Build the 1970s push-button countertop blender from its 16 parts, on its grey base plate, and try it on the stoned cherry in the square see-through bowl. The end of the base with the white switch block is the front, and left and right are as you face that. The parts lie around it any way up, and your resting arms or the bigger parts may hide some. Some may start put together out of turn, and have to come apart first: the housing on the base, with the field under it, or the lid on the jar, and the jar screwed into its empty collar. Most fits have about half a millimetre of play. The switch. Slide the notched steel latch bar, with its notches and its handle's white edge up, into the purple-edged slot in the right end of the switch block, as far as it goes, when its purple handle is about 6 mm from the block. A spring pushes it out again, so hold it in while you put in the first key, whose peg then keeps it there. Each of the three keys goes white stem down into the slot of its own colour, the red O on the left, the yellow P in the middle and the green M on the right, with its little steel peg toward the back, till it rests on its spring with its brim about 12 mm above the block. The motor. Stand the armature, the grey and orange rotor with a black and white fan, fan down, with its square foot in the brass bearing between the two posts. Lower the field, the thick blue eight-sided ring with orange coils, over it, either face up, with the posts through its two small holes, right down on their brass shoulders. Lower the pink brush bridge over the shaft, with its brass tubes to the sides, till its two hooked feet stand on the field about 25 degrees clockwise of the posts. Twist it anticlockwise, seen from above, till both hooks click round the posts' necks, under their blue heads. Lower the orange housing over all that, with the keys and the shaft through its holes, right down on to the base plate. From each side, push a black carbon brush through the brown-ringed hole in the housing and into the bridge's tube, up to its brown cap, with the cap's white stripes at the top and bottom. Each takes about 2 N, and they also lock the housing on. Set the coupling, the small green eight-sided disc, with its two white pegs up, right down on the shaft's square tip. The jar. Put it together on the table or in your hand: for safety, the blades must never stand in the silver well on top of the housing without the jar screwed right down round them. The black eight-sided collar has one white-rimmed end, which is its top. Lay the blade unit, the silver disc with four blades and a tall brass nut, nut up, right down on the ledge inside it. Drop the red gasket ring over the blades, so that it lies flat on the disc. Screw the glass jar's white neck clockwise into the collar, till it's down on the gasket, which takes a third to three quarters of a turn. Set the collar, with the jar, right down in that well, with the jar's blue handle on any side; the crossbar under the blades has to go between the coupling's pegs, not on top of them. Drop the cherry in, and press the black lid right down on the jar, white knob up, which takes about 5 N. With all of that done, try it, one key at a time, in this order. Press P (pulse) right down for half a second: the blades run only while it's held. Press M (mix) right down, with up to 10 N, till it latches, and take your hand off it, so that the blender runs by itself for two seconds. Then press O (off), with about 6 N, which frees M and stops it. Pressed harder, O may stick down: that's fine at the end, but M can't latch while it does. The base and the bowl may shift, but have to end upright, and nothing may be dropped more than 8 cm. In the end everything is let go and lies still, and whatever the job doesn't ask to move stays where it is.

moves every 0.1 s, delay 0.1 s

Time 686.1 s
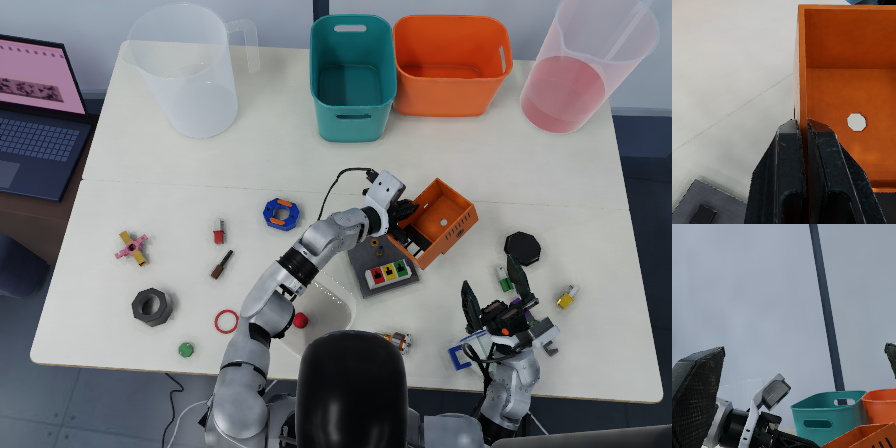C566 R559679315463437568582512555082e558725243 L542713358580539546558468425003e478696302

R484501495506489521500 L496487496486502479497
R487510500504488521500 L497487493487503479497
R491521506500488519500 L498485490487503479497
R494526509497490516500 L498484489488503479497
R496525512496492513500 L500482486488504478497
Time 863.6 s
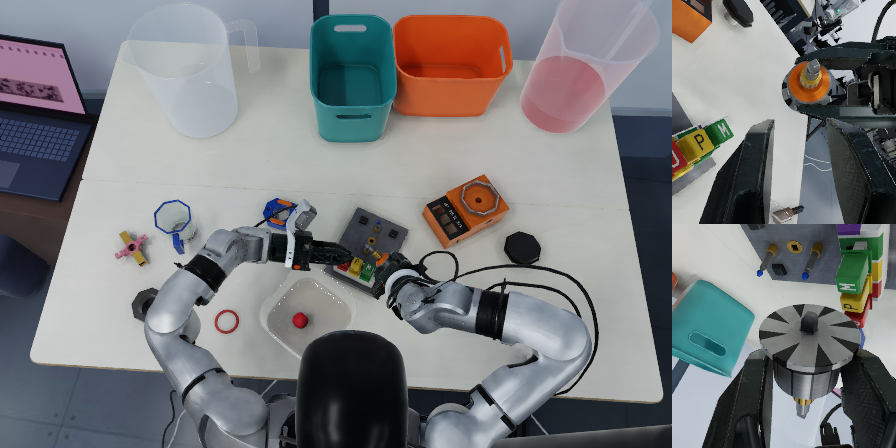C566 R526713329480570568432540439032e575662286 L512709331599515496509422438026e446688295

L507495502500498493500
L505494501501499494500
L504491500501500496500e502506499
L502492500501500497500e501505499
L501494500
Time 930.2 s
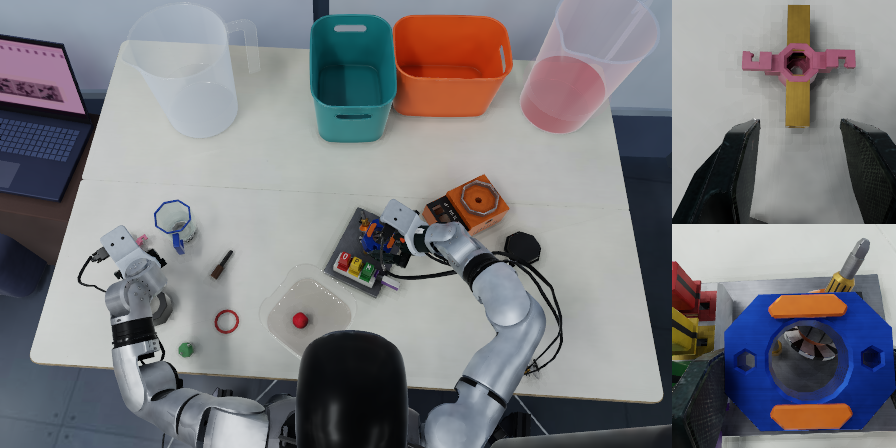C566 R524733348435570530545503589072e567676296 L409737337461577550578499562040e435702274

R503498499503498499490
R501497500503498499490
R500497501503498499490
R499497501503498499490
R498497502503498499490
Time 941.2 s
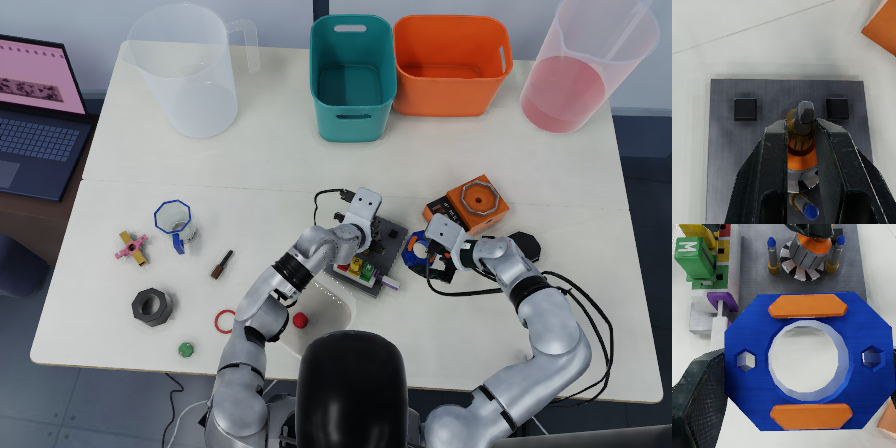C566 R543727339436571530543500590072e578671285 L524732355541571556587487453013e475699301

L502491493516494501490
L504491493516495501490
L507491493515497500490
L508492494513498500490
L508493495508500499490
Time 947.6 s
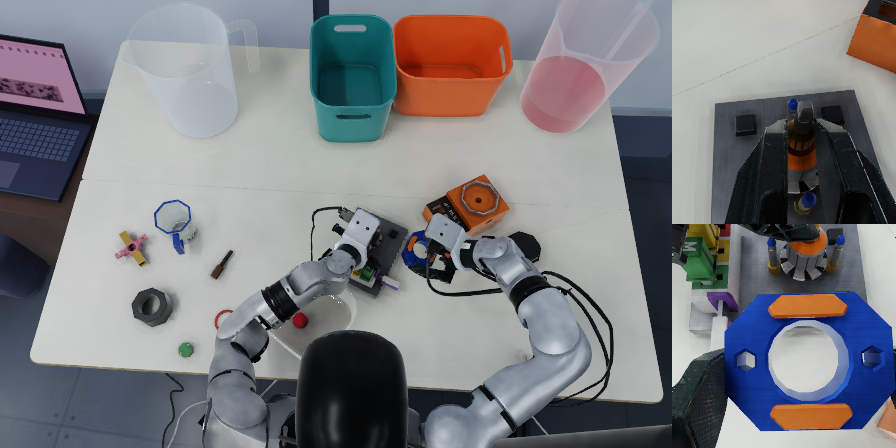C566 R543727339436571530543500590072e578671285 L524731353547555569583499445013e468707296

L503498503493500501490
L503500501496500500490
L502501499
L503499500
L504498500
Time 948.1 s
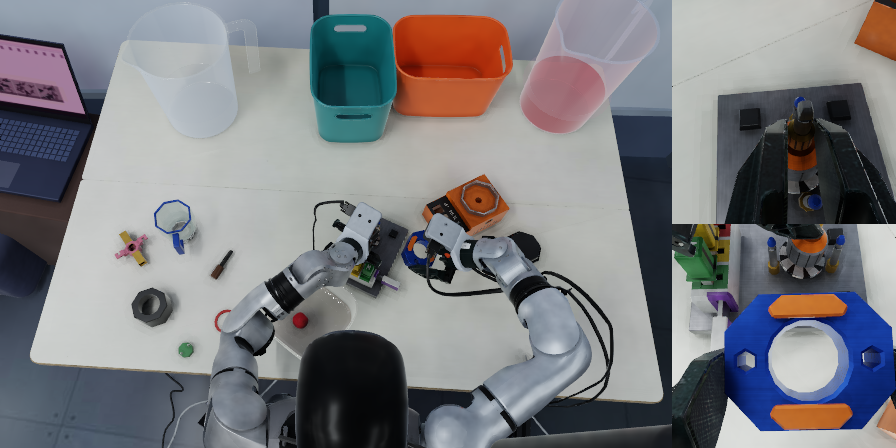C566 R543727339436571530543500590072e578671285 L524732354545560567584498445013e470705297

L504498499
L504498499
L504497499
L503498499
L502498500
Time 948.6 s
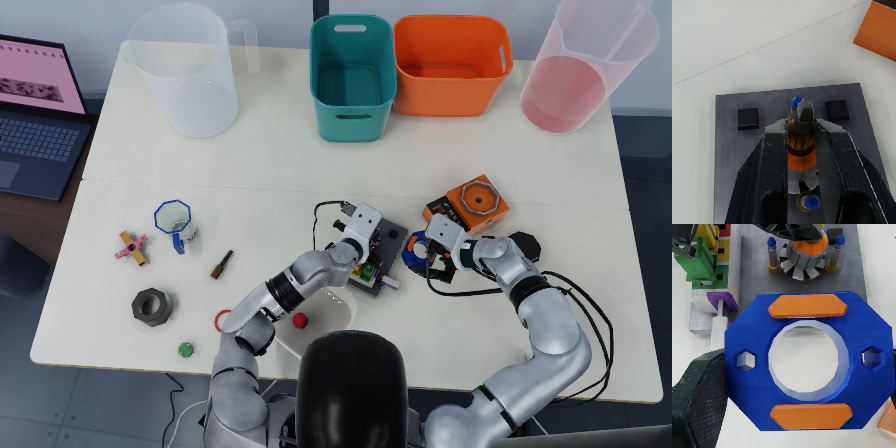C566 R543727339436571530543500590072e578671285 L524732354545560566584498445013e470705297

L501498500
L501498500
L501498500
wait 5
L501501500
hold
L500502501
L499503501
L499504501
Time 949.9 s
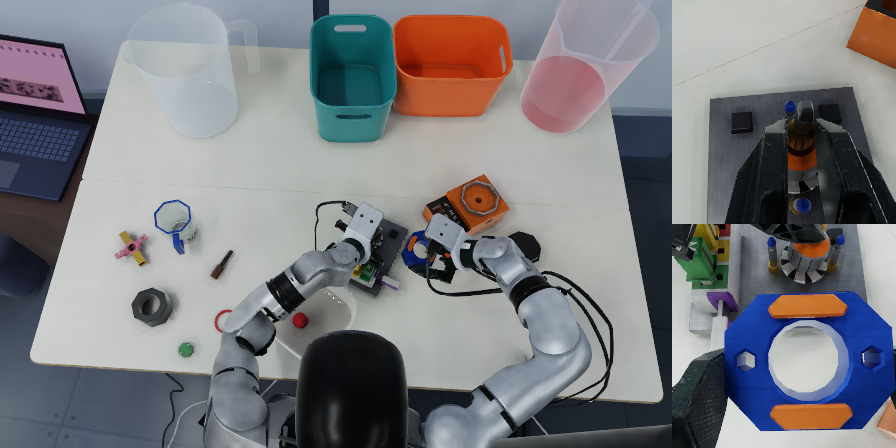C566 R543727339436571530543500590072e578671285 L525731354546559566583496445013e470705297

L499505500
L499506500
L499506500
L499506500
L498505500
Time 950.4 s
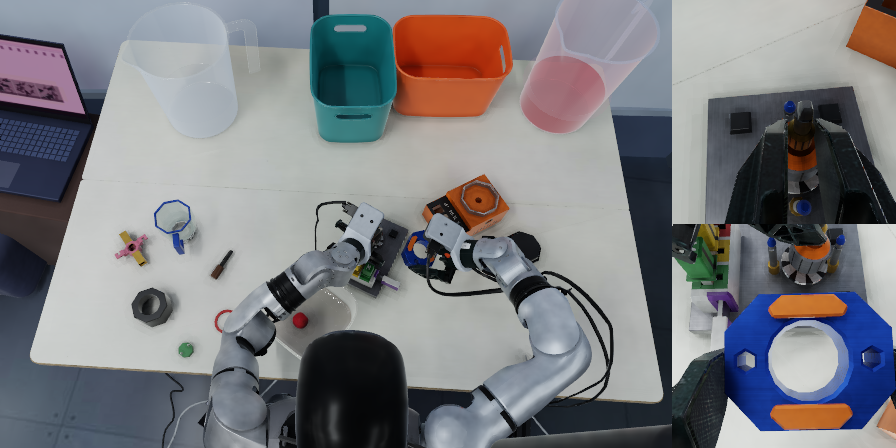C566 R543727339436571530543500590072e578671285 L526732354546559566583496445013e470705297

L498504500
L498504500
L498504500
L499504500
L499503500
L499503500
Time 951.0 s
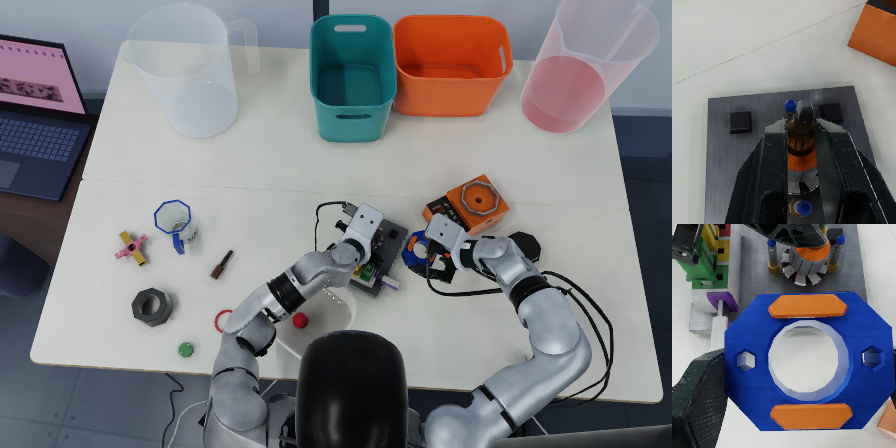C566 R543727339436571530543500590072e578671285 L525732354546559567583497445013e470705297

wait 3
L499501498
L499501498
L499501497
L498501496
L498501495
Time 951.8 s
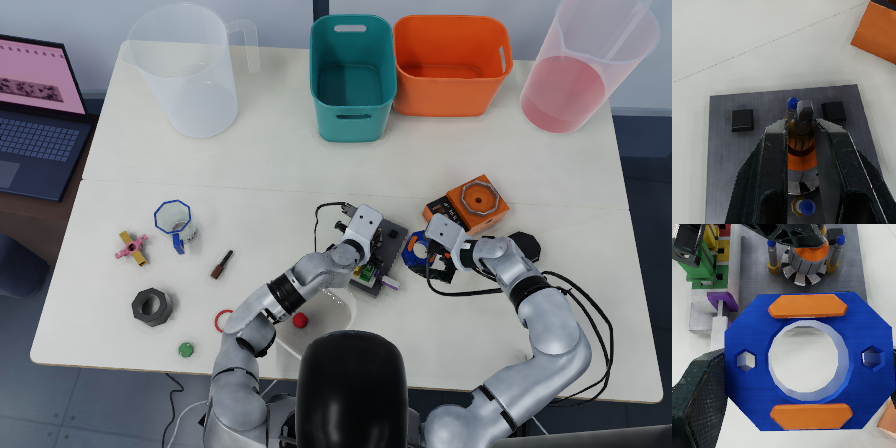C566 R543727339436571530543500590072e578671285 L525732354546559567584497446013e470706297

L498502495
L498502496
L498502495
L498503496
L499503496
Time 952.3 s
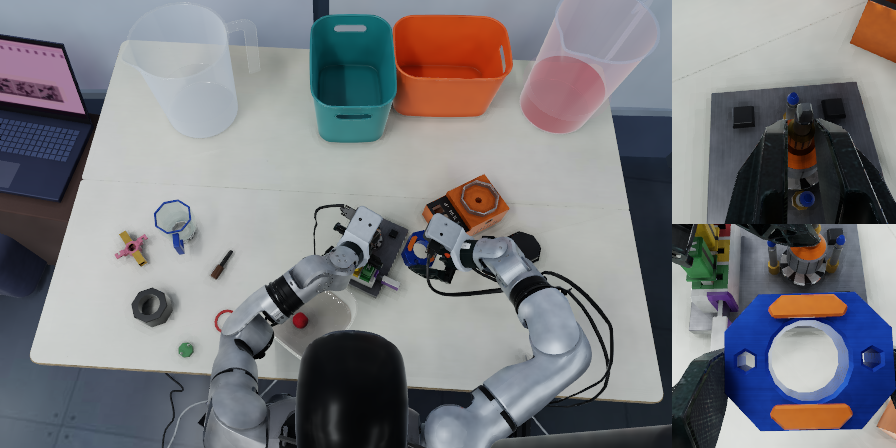C566 R543727339436571530543500590072e578671285 L525732353546558568584498446013e469706296

L499503497
L499503497
L499503497
L499503497
L499503497
L499503498
L500502498
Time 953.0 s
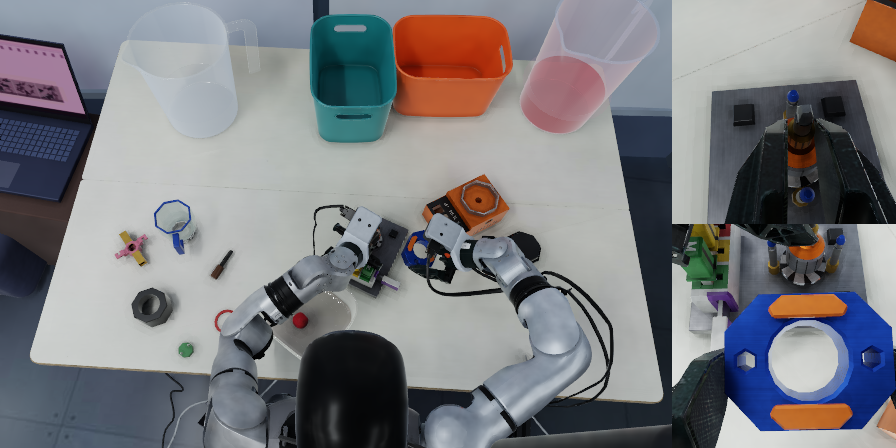C566 R543727339436571530543500590072e578671285 L524732353546558567584497446013e469707296

L500502499
L500502499
hold
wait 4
L500501499500500500514
L500501499500500500512
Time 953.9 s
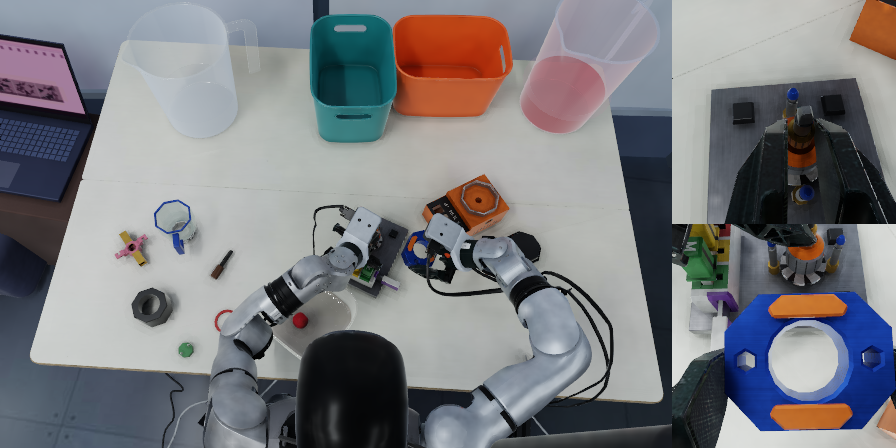C566 R543727339436571530543500590072e578671285 L524733352546559567584497445013e469707296

L500499501501499500509
L500498502
L500498502
L500498502
hold
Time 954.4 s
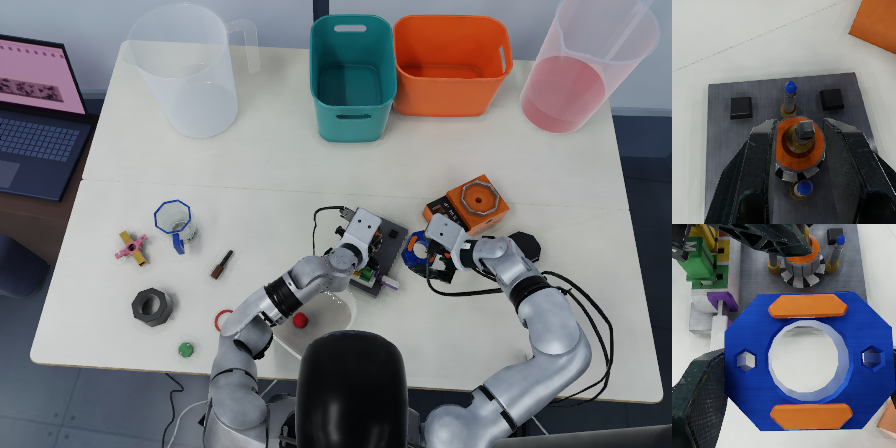C566 R543727339436571530543500590072e578671285 L524733352546559566584497445023e469707296

hold
hold
hold
L500499501500500500484
L500499501500500500484
L499500501500500500492
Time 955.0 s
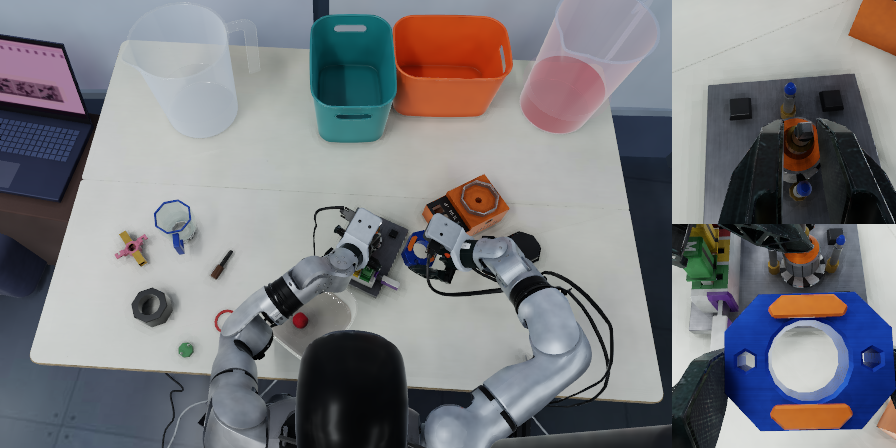C566 R543727339436571530543500590072e578671285 L524733352546559567584497445014e469707296

L499499501500500500495
L500499500500500500495
L500500500500500500495
L500500501
L501499502
L501499503
L500500503
L501500503
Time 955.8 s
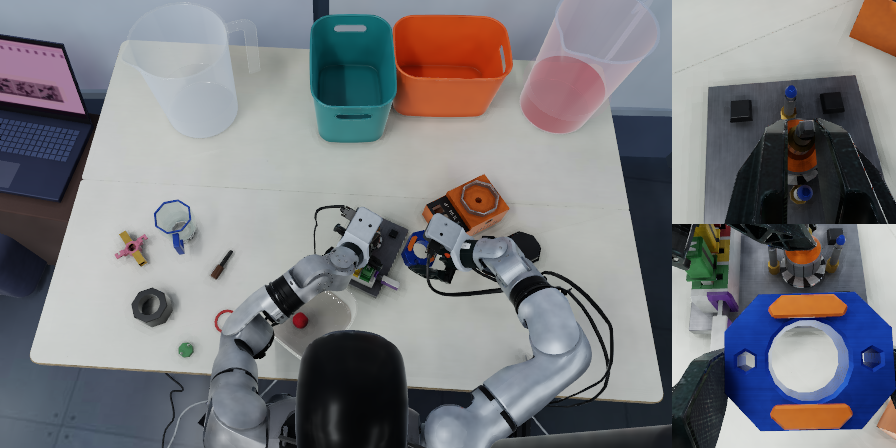C566 R543727339436571530543500590072e578671285 L525733352545559566584497445013e469706297

L501500503
L500500502
hold
hold
hold
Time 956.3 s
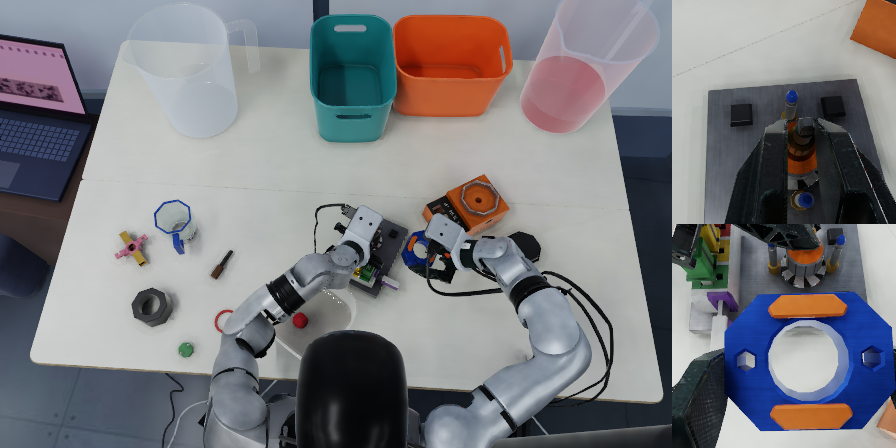C566 R543727339436571530543500590072e578671285 L525733353546559566584497445013e470706297

L500500501501500500514
L500500501500500500513
L500500500500500500509
hold
hold
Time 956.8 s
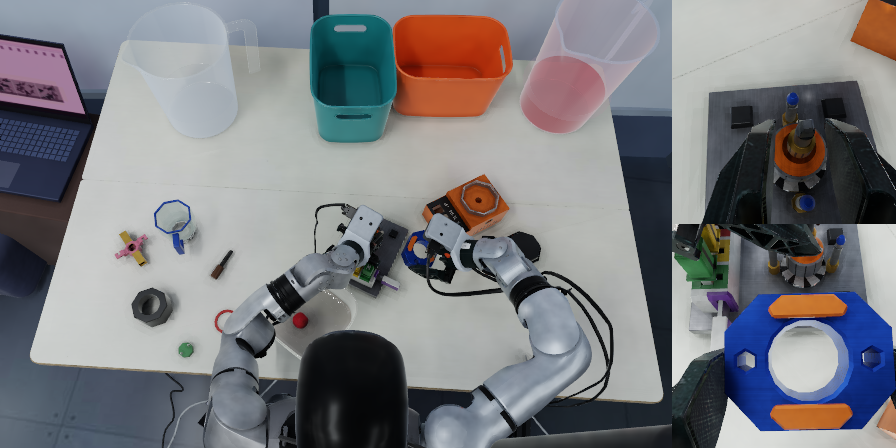C566 R543727339436571530543500590072e578671285 L525733353546559567584497445024e470706297

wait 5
L499494498
L498489497
L497482495
L496478496
L491473496500499498500
L486470496499498498500
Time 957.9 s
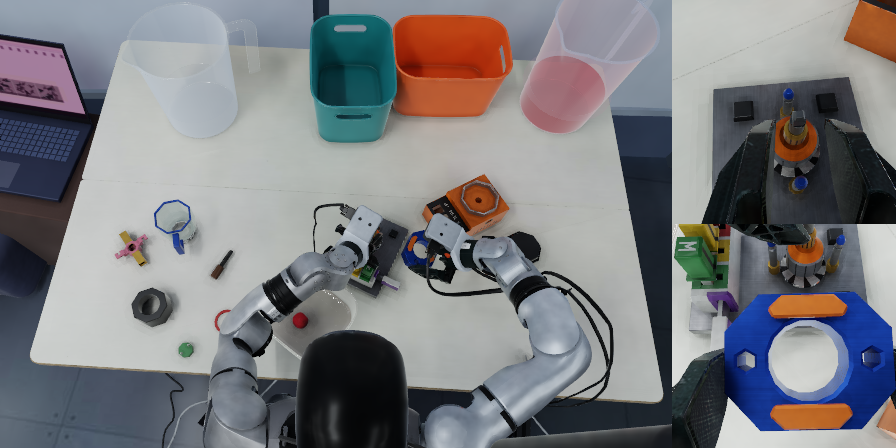C566 R543727339436571530543500590072e578670285 L524729351545560566583497445024e468705297

R495490503499500496490 L475475499498495496500
R489481505497500493490 L468482500496493495500
R488482504496500492490 L470488502497493495500
R486492505495501495490 L469491499497494495500
R482498508496501498490 L465493497498493495500
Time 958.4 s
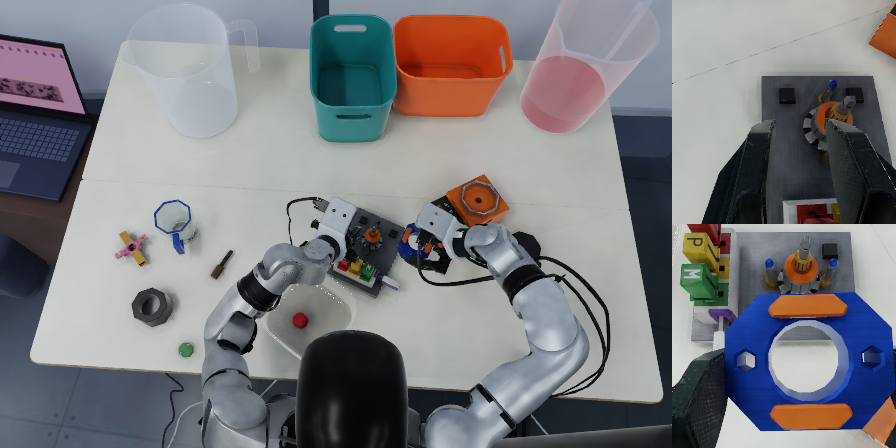C566 R540722341442577528542499591072e575667287 L512722351542562566587492452024e461704296

R478497512498501499490 L460494496498492495500
R486495511 L475493497499495496500
R486494511500503500490 L475493496500495496505
R483494512500502499490 L470495493500493496505
R478495514499502499490 L461496491500491497500
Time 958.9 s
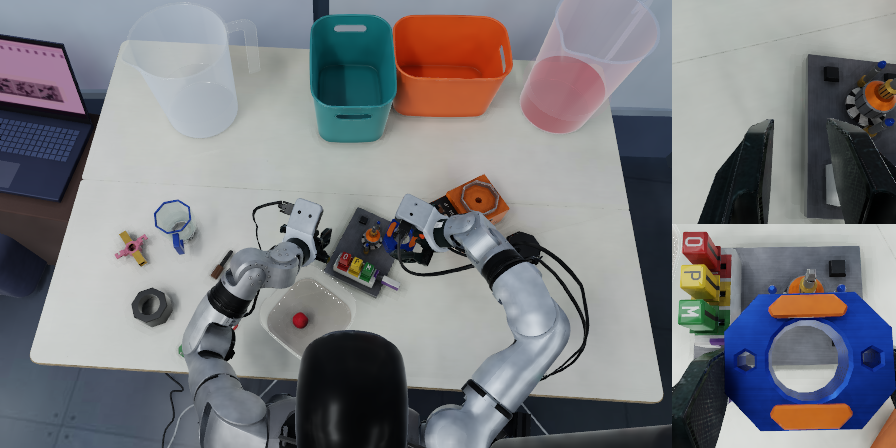C566 R532723344445580525542501591072e569666292 L497722349538563567591487461027e453706291

R486494511 L475493494501494497500
R489494510500503500490 L474494494501494497500
R488495510 L469496491501492497500e488506482
R484495511500501499490 L461497488500490497500e486506477
R490493509 L474494493501493498500
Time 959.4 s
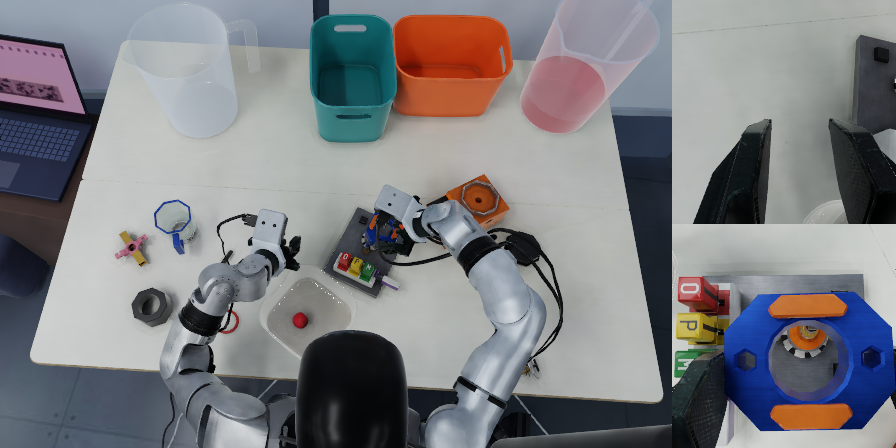C566 R525723348447581524542501591072e563667297 L483723344532564570594484472029e445707283

R495496506 L473494493501493498500
R496497506 L468497491501491498500
R493498506 L460499487500489498500
R496498504 L474495493502492498500
R498498502 L473495493502492498505
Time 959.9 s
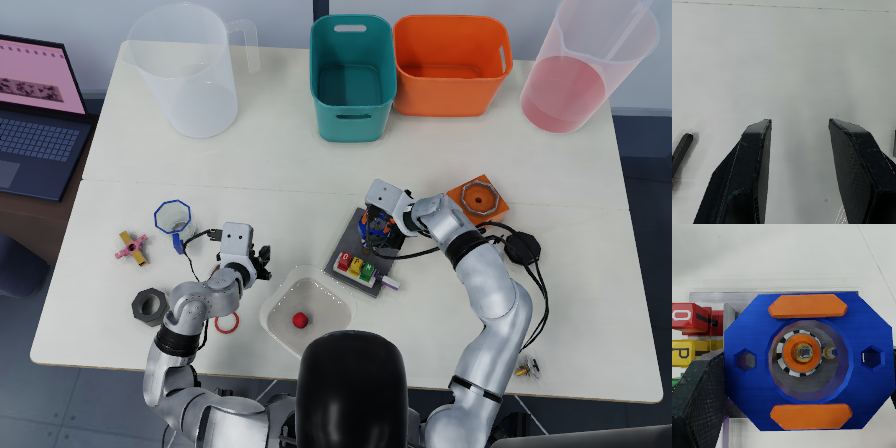C566 R522723351448582524542500591072e559668299 L469724340524564573597482484029e440709274

R500497502 L468498491501490499505
R500498501 L459500488500487499500
R500497501 L472497493501491499500
R499498501 L472497494501490499500
R500498501 L466499492500488500500e498501488
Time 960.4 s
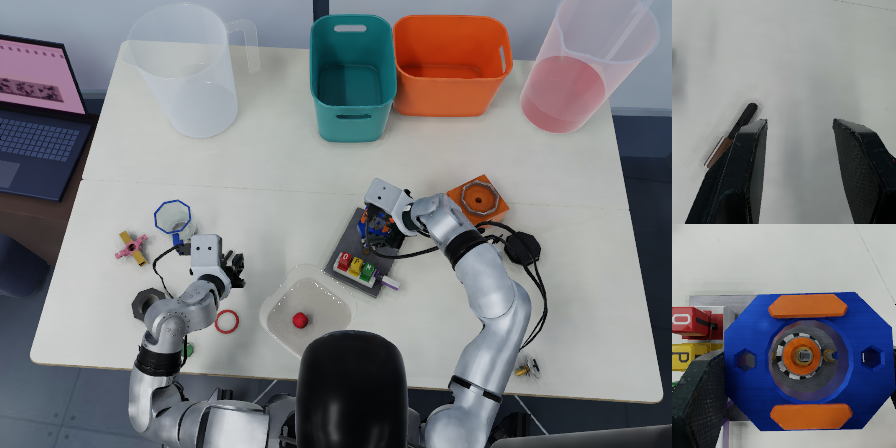C566 R522723351448582524542500591072e559668299 L456725336515565575598481497033e436708266

R500498501 L458502489498485500500
L469501493499489500500
L467503494498488500500
L462504494497485501500
L459506492496484501500
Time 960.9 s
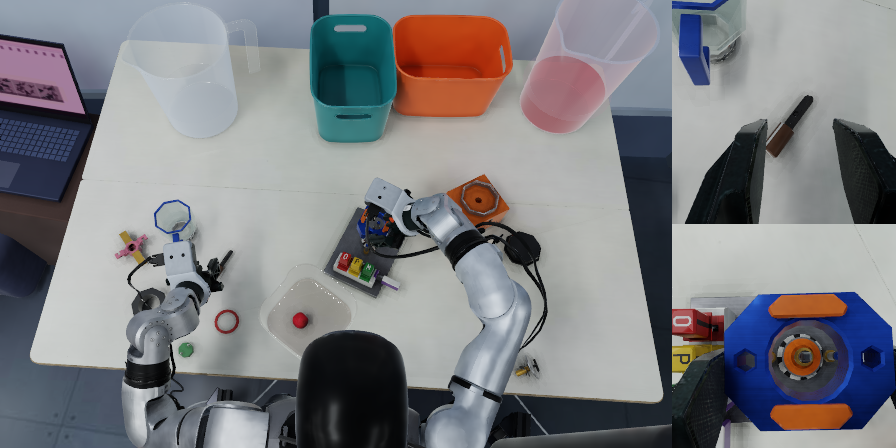C566 R522723351447581524543501590072e559668299 L444726333503567575597481513033e435708262

L457507495496483502505
L454508496495481502505
L460507497495483502500
L460507500495483503500
L460508503495483504500e501498515
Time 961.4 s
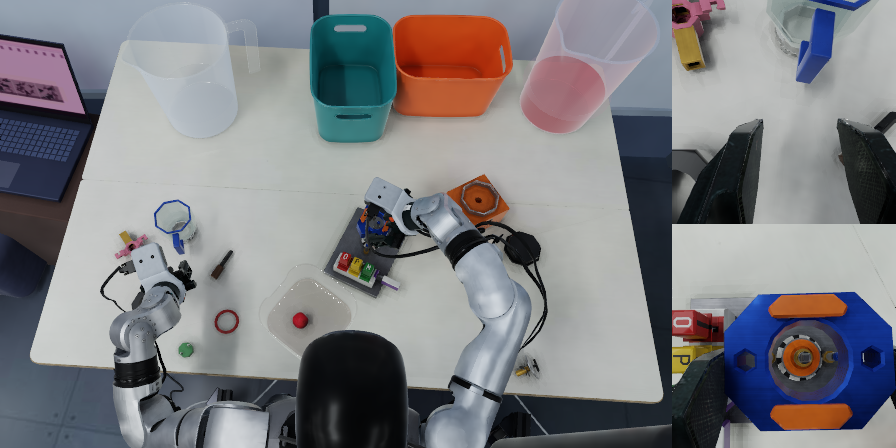C566 R522722351447581524543501590072e559668299 L427730332485572568591484537037e435707263

L467508502495486503500e501499513
L472510501494488503500
L475510502494489503500
L475508504495490504500
L479506502496492503500
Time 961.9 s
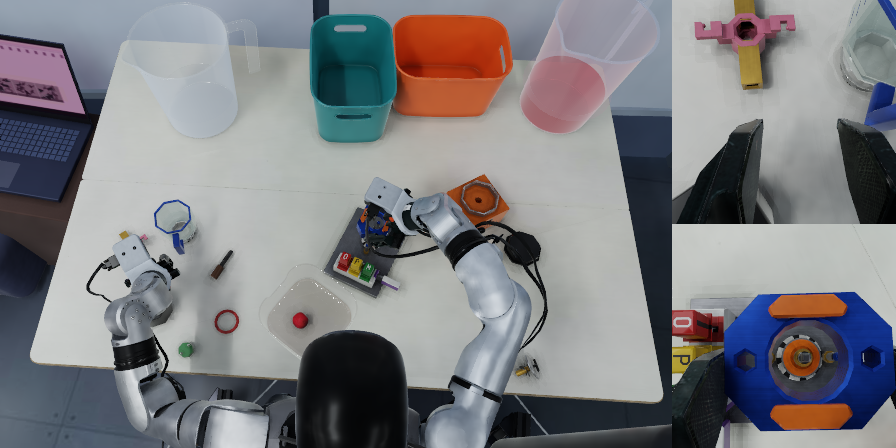C566 R522722351447581524543501590072e559668299 L417734335471576559584491553037e436706268

L482505501496493503500
L486504503497494503500
L486502503498495503500
L486502502498496503500
L487502502499496503500
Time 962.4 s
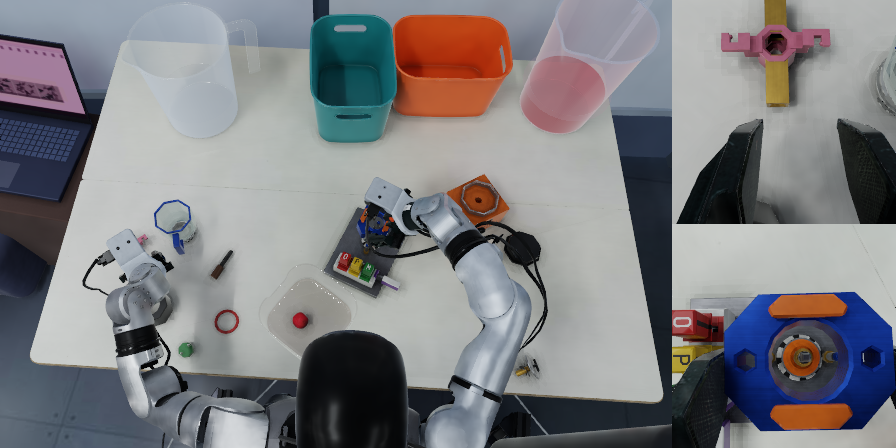C566 R522722351447581524543501590072e559668299 L413736336466577554581495559037e436705272

L488501503499496503500
L488501503499496503500
L491500501499497502500
L492499499500497502500
L494497499
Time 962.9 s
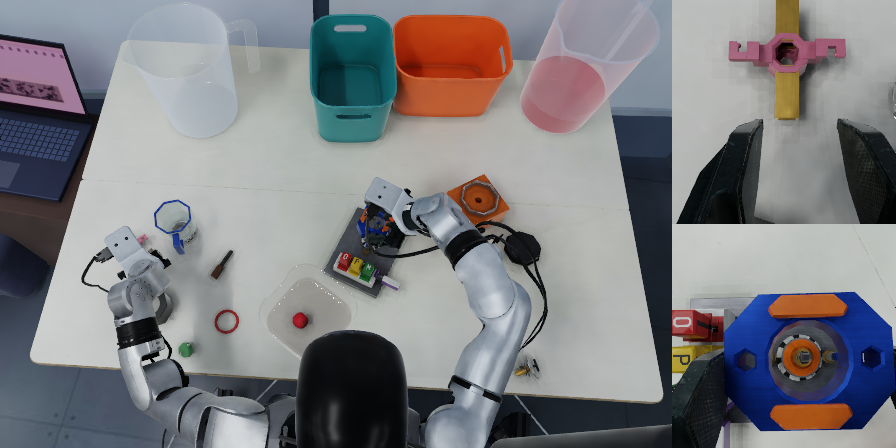C566 R522722351447581524543501590072e559668299 L411738337463578551579497561037e436704275

L494496500
L495497500
L495497500
L496497500
L497498500
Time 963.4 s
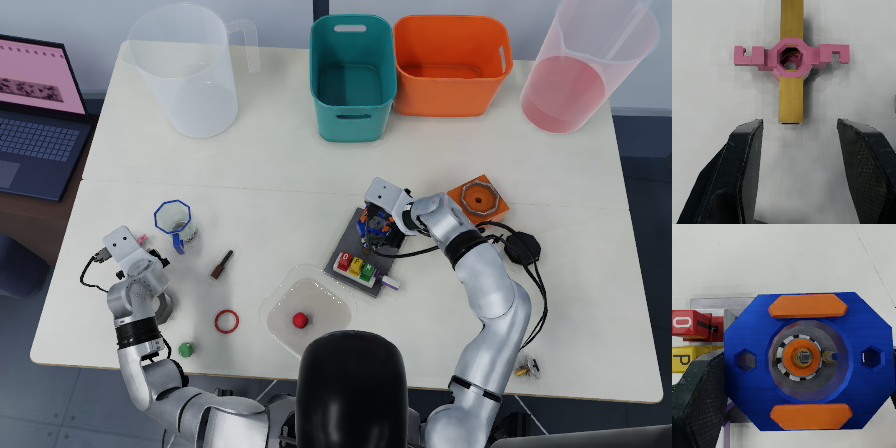C566 R522722351447581524543501590072e559668299 L410737338462577551578497562037e436704275

L498498500
hold
hold
hold
R500506501 L496508504500501500500
R500511502500500499490 L492515507
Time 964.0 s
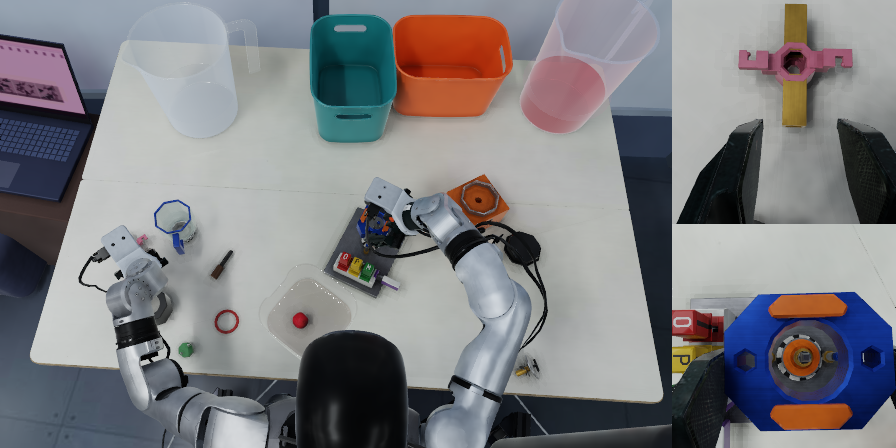C566 R522723351447581524543501590072e558668299 L409737338462577551578498562037e436704275

R499510502 L491515505
R499513501 L492515503
R500514501 L494513503499501500500
R500512500 L495510503
R501511500 L497509501
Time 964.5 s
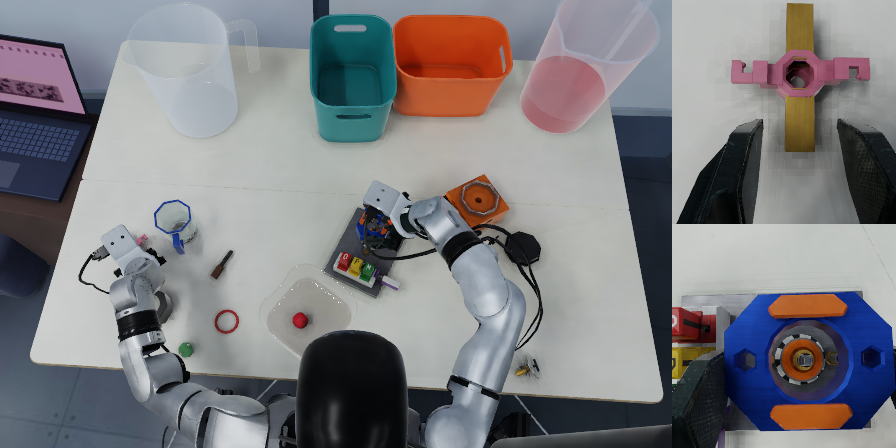C566 R521727352447582524544501590072e558670300 L407743340462577551579497562037e437703277

R501511500 L497507501
R500512500 L498506502
R500510500 L499506501
R501510500 L499506501
R501510500 L500506502
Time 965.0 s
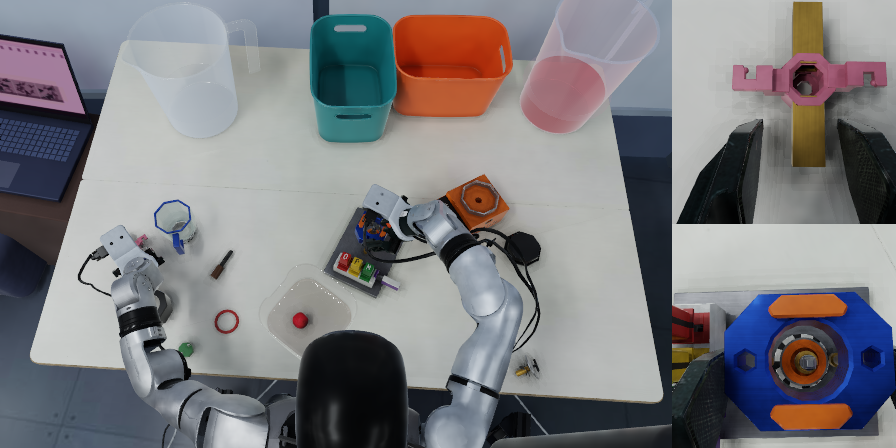C566 R521730352447581524544502590072e557673300 L405745341462577551579498562037e437702279

R501510500 L501506502
R501507500 L502505501
R501505500 L503504501
R501504500 L503503501500501500462
R501504500 L503503501500501500462
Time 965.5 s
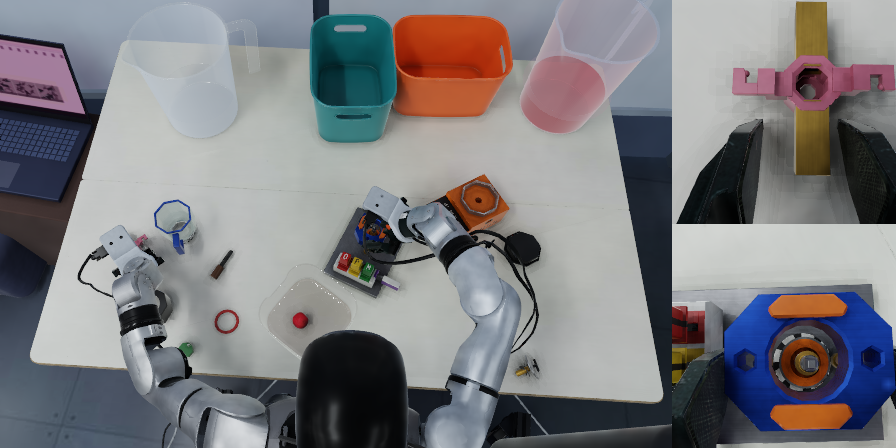C566 R521732352447581525544502590072e557674300 L404746342462577551579498562030e437702279

R501504499 L503503500500501500477
R501504499 L502503499499500500485
R501504499 L502503499499500500485
R501503499 L502503499499500499485
L502502499
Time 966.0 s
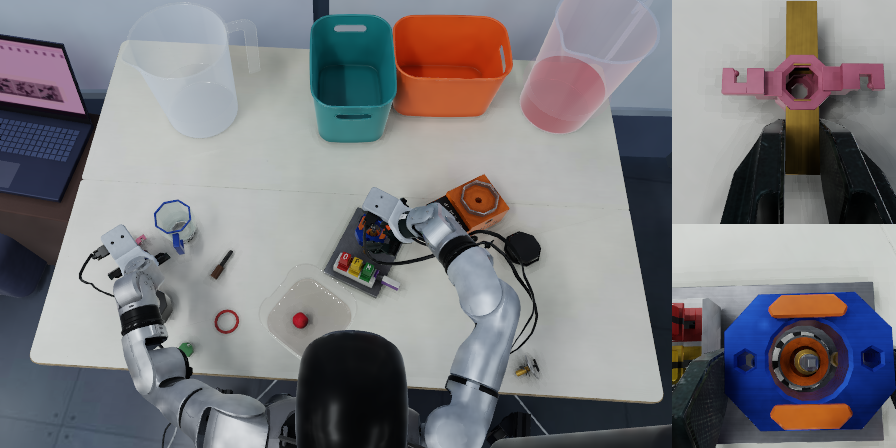C566 R522733352448582525543501590072e557674300 L405746342462576552579498561015e438702279

L502503499
L501502499
L501502499
L501502499
L501502499
L501502499
L501502499
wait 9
R501501500
R502503500
R502503500
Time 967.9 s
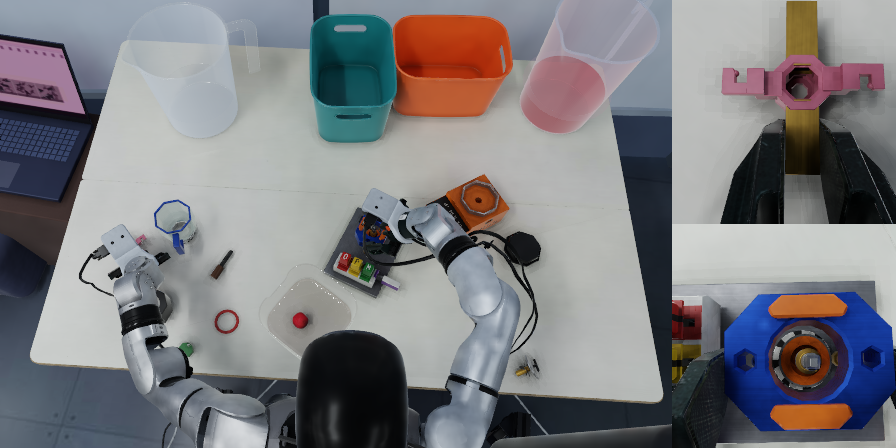C566 R521733351448582524543501590072e557675300 L405746342461577551579498562015e438702280

R502502501
R502503501
R503505502
R500505501
R499505500
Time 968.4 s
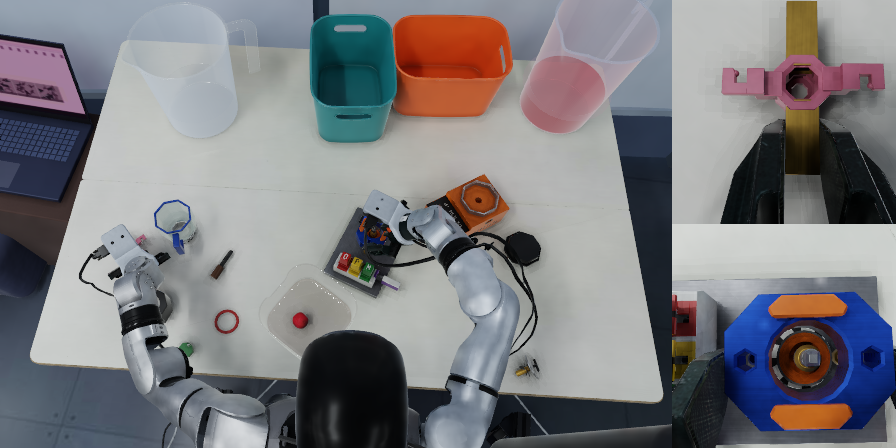C566 R522735352447581524543501590072e557675300 L405746342461577551579498562015e438702280

R500504500
R501504501
R501503501
hold
hold
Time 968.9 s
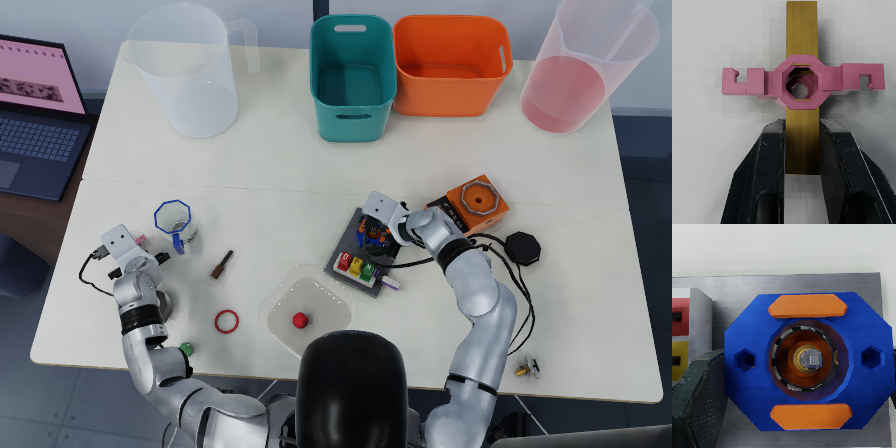C566 R522736352448582524543501590072e557677301 L405746342461577551579498562015e438702280

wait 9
R500502500
R500504499
R500507499
R500510500
R500512500
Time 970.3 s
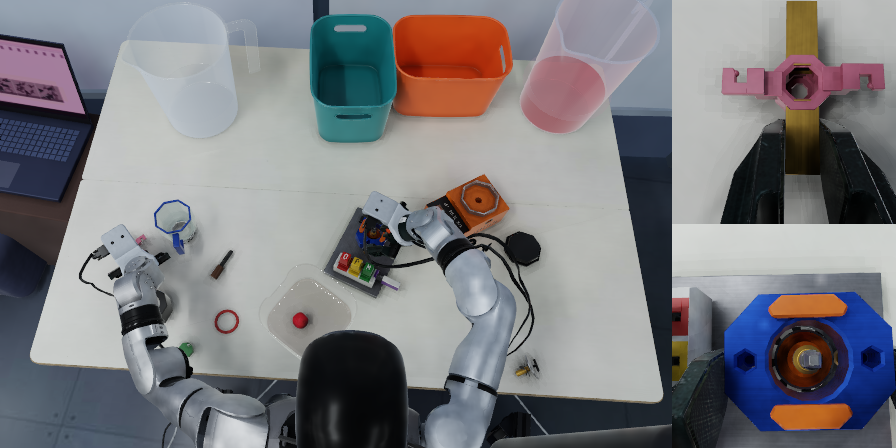C566 R522736352447581524543501590072e557677301 L405746342461577551579498562015e438702280

R500514499
R501516499
R501519498
R501520497499501497490
R501509497
